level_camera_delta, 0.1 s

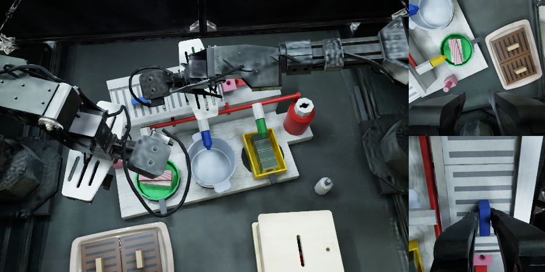R -42 630 408, -26 89 37, -21 -43 88, 12. L -173 550 193, 2 100 -1, -22 0 -98, 29. Camera 805, -2 91 42, 100 2 0

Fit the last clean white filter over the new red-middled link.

R501513497500501498488 L500500500500500500501
